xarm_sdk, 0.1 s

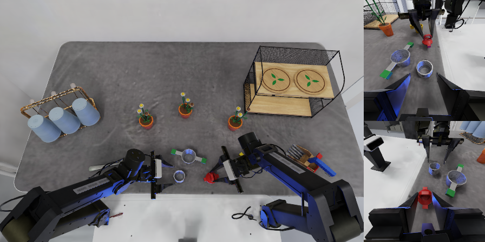R 142 -111 56, -24 77 -59, 96 28 -2, 31. L 145 52 43, 7 -82 -56, -100 -7 -2, 63. Camera -7 2 887, 41 1 -91, 1 -100 -1
right.set_servo_cartesian([142.2, -110.8, 55.9, -178.0, -53.6, 104.7])
right.set_gripper_position(277)
left.set_servo_cartesian([145.5, 51.7, 43.3, -177.7, -55.7, -88.1])
left.set_gripper_position(571)

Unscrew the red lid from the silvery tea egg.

right.set_servo_cartesian([141.3, -114.9, 53.7, -179.1, -54.5, 105.2])
right.set_gripper_position(0)
left.set_servo_cartesian([142.7, 55.1, 46.2, -178.6, -56.1, -88.3])
left.set_gripper_position(579)
